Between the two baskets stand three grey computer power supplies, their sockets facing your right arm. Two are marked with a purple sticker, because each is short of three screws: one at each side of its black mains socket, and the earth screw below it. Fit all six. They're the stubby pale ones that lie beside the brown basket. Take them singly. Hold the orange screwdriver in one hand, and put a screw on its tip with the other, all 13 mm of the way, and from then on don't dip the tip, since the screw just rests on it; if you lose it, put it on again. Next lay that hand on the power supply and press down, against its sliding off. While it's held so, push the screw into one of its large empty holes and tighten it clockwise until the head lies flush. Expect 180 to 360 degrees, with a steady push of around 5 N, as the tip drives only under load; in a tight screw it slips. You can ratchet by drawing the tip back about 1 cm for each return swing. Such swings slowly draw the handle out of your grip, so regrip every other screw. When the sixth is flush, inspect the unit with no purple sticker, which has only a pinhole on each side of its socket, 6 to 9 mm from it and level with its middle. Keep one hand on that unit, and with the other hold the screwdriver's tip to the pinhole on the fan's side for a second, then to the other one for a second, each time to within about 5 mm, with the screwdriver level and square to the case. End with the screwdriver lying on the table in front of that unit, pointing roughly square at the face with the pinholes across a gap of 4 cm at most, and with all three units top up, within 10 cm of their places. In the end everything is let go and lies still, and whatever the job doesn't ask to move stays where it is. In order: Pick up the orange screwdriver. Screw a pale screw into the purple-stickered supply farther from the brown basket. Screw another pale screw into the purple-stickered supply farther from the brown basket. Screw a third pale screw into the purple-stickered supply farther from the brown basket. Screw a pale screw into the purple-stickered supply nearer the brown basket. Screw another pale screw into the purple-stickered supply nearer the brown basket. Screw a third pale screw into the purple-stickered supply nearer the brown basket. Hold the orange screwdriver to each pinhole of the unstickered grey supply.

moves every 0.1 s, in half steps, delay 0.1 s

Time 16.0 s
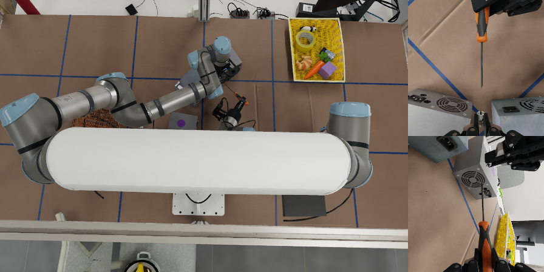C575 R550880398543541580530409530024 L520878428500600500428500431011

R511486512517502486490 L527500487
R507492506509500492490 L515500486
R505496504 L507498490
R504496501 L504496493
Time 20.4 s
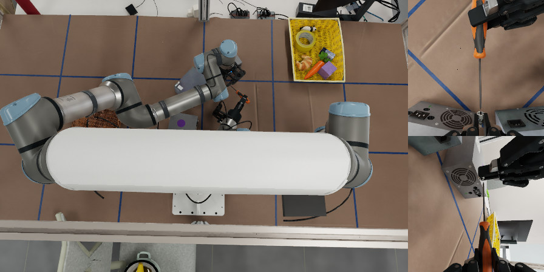C575 R552878400547529584522405521024 L525879424500600500427500432011

L496498505
L497500503
hold
hold
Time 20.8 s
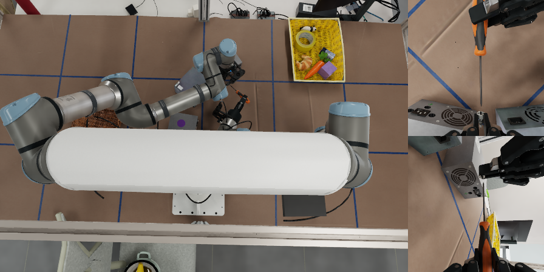C575 R552878400547529584522405521024 L525878425500600500427500432011

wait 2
L504498495502498501490
L507494490503498503490
L513494485
L519496478
L524496476
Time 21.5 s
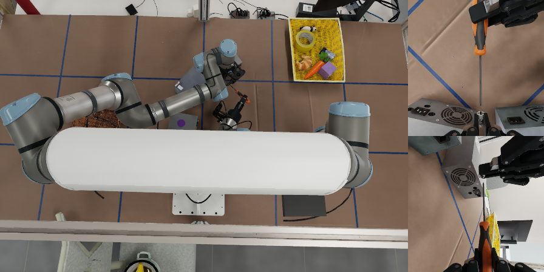C575 R552878400547529584522405521024 L524878425499600501427500431011

L528494475
L530494476
L527494479
L522494481
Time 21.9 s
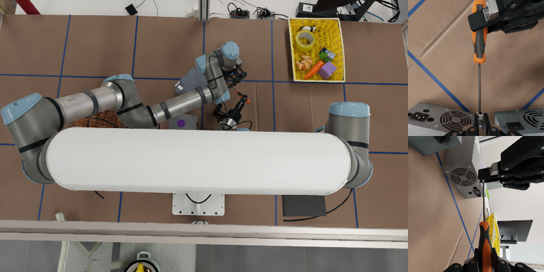C575 R552878400547529584522405521024 L526878423498600501428499431011

L522494483
L520494483
L519494485
R498498501 L519494485
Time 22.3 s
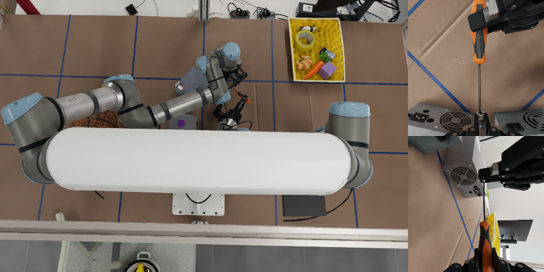C575 R553878400547529583522405521024 L527879422497600502428499431011

R497498503 L519494485
R495498503 L519494485
R495498503 L519494487
R495498503 L519494487
R495498503 L519494487
R495498503 L519494487
R495498503 L519494487
R495498503 L519494487
R495498503 L519494487
R495498503 L519494487
R495498503 L507492496
R495498503 L498492508
R495498503 L492492514
R495498503 L486494521
L486496519
L484498518
L490498512
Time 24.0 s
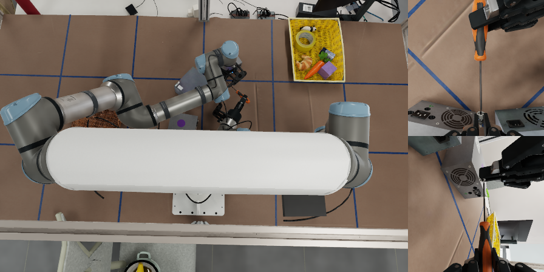C575 R552878400547529584522405521024 L525878424498600501427500431011

L494498507
L497498503
hold
hold
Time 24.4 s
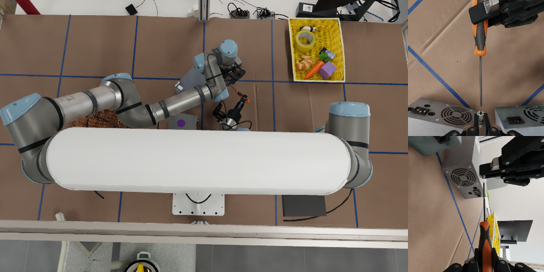C575 R552878400547529584522405521024 L524878425498600501427500431011

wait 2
L507496492
L514496481503498503490
L519496477
L525500472
L527500472
L528496475
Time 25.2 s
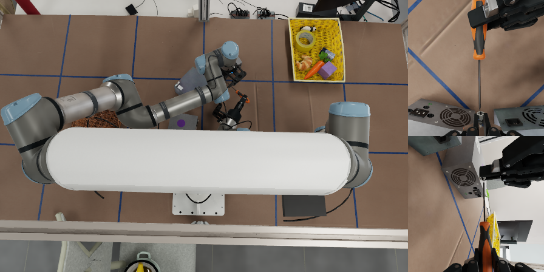C575 R552878400547529584522405521024 L526878423497600502428500431011

L523498480
L519498485
L517498486
L514498489
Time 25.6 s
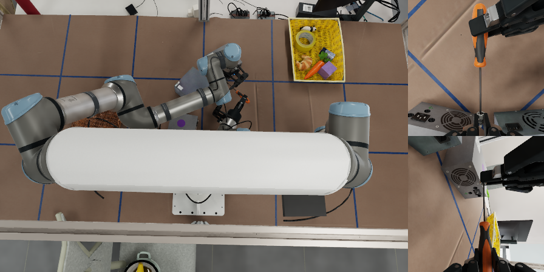C575 R552878400547529583522405521024 L528877421497600503428500430011

L509500492
L508500494
L506500493
L506500495
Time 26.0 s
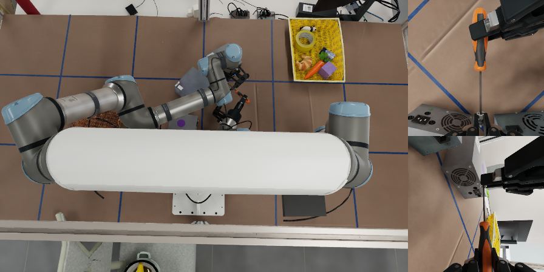C575 R552878400547529584522405521024 L528877421497600503428500431011

L503500497
hold
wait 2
L501498498499500498516
L501498498499500498516
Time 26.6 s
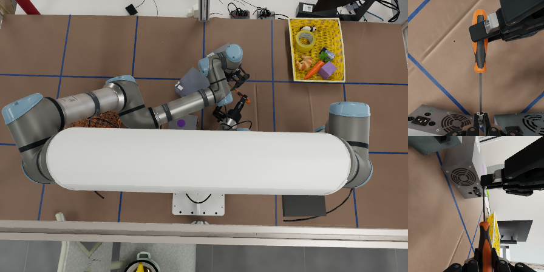C575 R552878400547529584522405521024 L529877421497600503428500430011

L498498501499500498516
L494498505499500498516
R502502501499502502490 L479498529503502497506
R505504504 L464498550506502495500
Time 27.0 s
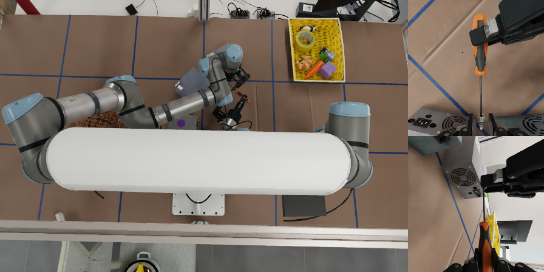C575 R552878400547529584522405521024 L529877420498600502428500431027

R514518517497512503490 L455498595518508482476
R524532530494518507490 L450500633530514469476
R539554551491530510490 L455504668548522451476
R551570569488538513490 L459506694562528439490
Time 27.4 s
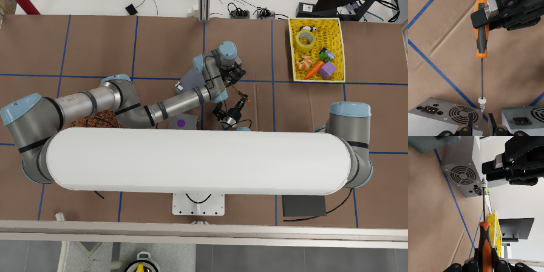C575 R553880402549531581524405521024 L526877429505600508426509433019

R553574574488540513490 L466506688562528439493
R549572575488538513490 L468508674559526442500
R532552562491528508490 L469510639547520455500
R514534550494518505490 L474512611535514465500
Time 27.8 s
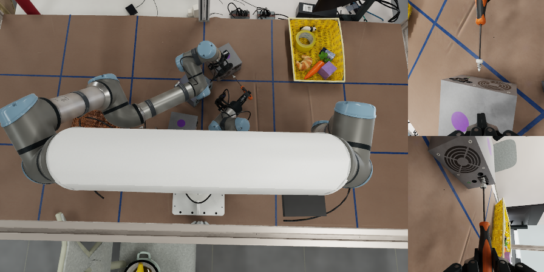C575 R559888410559537571533408521024 L524878450531590529426542448003

R502516534498508501490 L475516570523508480497
R494504521 L477518541512504489497
R494500513 L482516518506502495497
R496498507 L484518504
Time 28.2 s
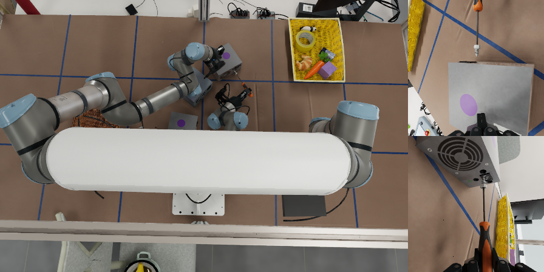C575 R560891415562539568535409521024 L521881459542583537429556457002

R499500504 L485516500
L487516496
L485518495
L487514496
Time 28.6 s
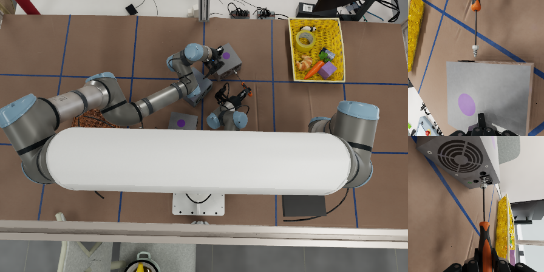C575 R559891415562539568535409521024 L521882459543582537429556457000

L490508499
L490508499
L490508499
L489508501
L489508501
L491508502
L491508502
L491508502
L491508502
L491508502
L491508502
L491508502
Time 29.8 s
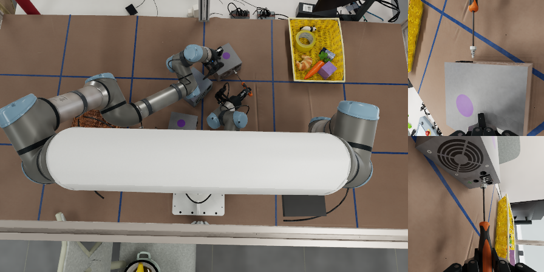C575 R560891415563539568535409521024 L520882459544582538429557458000

L491508502
R489500516 L489508501
R481500530 L489510501
R480500534 L488512499
R480500532 L488514499
R486500525 L490514497
R491500518 L493514494
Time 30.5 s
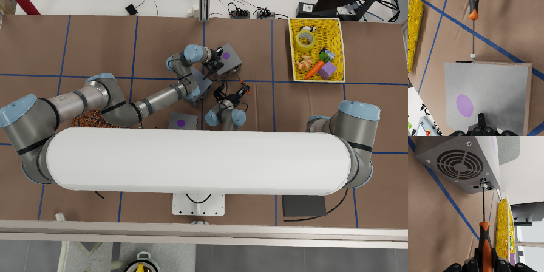C575 R557891419562539568535409521024 L520882459544582538429557458000

R491498516498500501490 L493514494
R490498514496500505490 L492514493
R491498510489500517490 L492514493
R491498503481500530490 L492514493
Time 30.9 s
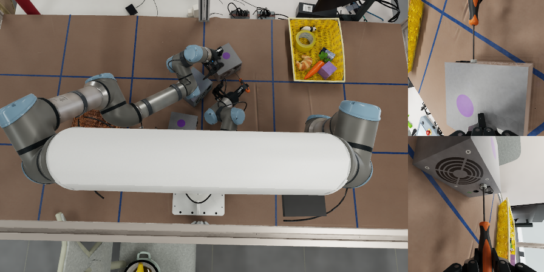C575 R556890421562540567536409521024 L521882459544582538430557458000

R489496501471498550490 L491514495
R487494500462496564490 L491514495
R487494500459496569490 L491514495
R490494499458496571490 L491514495
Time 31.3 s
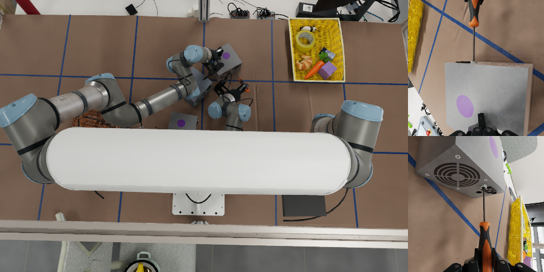C575 R556891421554557562551419531024 L521882459544581538430557458000

R490494499461496570490 L491514495
R490494499461498570490 L491514495
R492494500461498568490 L491514495
R492494500461498568490 L491514495
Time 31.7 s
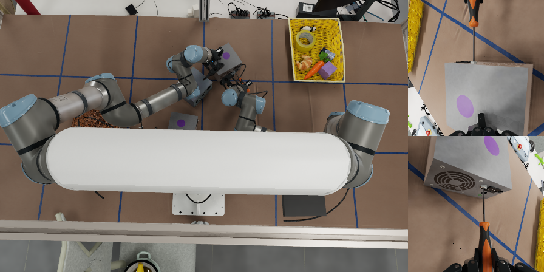C575 R555891420533580550571444543024 L521882459544581538430557458000

R494494498462498566490 L491514495
R494494498460498565490 L491514495
R494494498460498565490 L491514495
R496494499460500565490 L491514495
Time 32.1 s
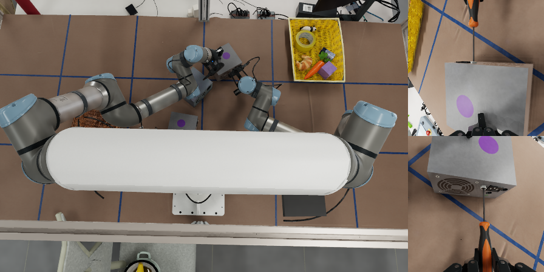C575 R554891420509593535582473550024 L521882459544581538430557458000

R499494498460500565490 L491514495
R499494498460500565490 L491514495
R501494496460500565490 L491514495
R501494496460500565490 L491514495
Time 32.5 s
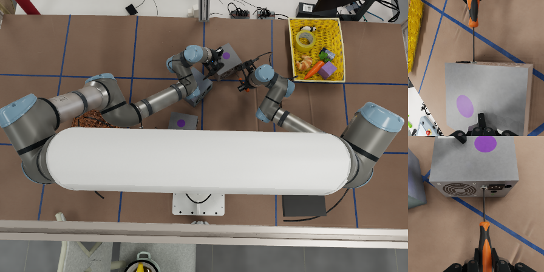C575 R554891420479596516585509552024 L521882459544581538430557458000

R504496495460498565490 L491514495
R506496495460498565490 L491514495
R504496495462498560490 L491514495
R503496497465498554490 L491514495
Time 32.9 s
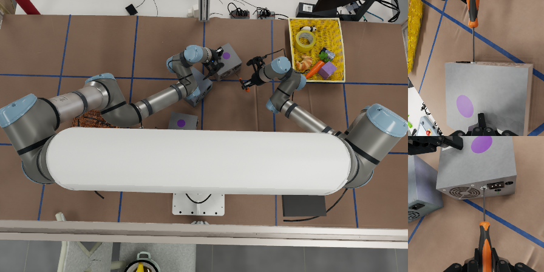C575 R553891420453588501578541547024 L521882459544581538430557458000

R500498500477500537490 L491514495
R497500503488502519490 L491514495
R504504493498502506490 L491514495
R509506482503502497490 L491514495
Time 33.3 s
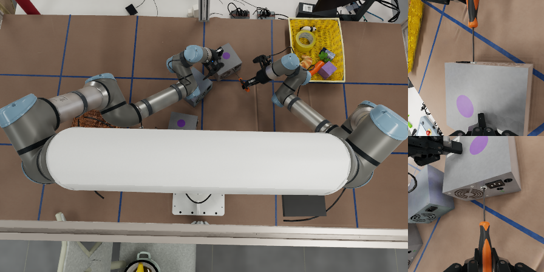C575 R553891420441581493571556543024 L521882459544581538430557458000

R514506481515500477490 L491514495
R517506478521500463490 L491514495
R522500481535498437490 L491514495
R525494485545496419490 L491514495
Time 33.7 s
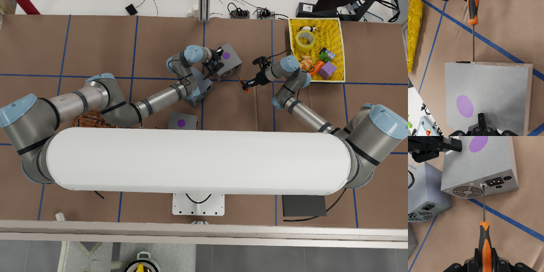C575 R554891418447585498575548545024 L521882459544581538430557458000

R522494490549496412490 L491514495
R516492494551496411490 L491514495
R511492497550498415490 L491514495
R506492500550498417490 L491514495
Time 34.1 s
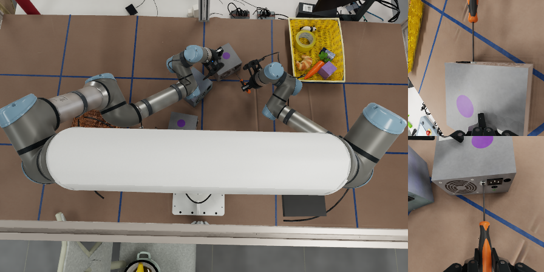C575 R556891418478596516585511551024 L521882459544581538430557458000

R502492501551498419490 L491514495
R499492502551498419490 L491514495
R498492501551498419490 L491514495
R496492501550498421490 L491514495
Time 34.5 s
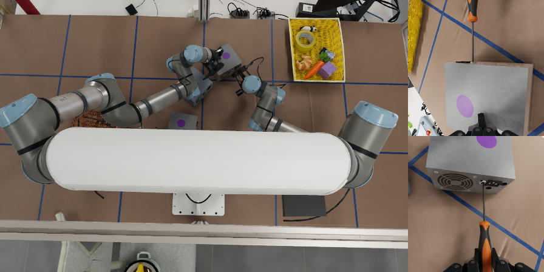C575 R556891418511593536582471550024 L521882459544581538430557458000

R494490500550498421490 L491514495
R494492500550498421490 L491514495
R494494500548496420490 L491514495
R494494500548496420490 L491514495
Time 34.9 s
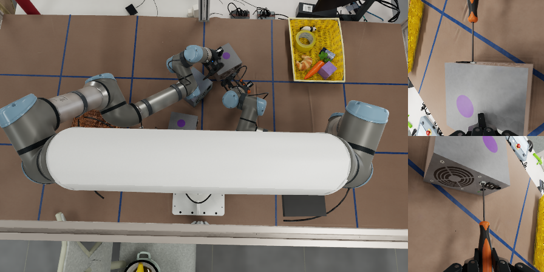C575 R556891419540574554566436540024 L521882459544581538430557458000

R494496505545496426490 L491514495
R494496507543496431490 L491514495
R492498512531498451490 L491514495
R491498518520502468490 L491514495
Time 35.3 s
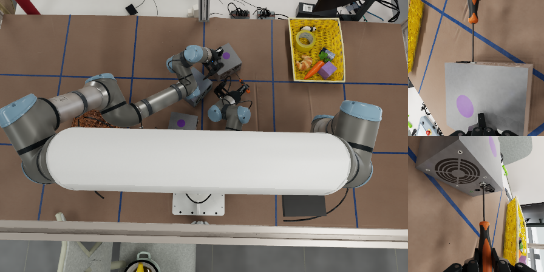C575 R556890420560544567539411524024 L521882459544581538430557458000

R491498516507502490490 L491514495
R492500512497502503490 L491514495
R492500506487502521490 L491514495
R493500502479502536490 L491514495
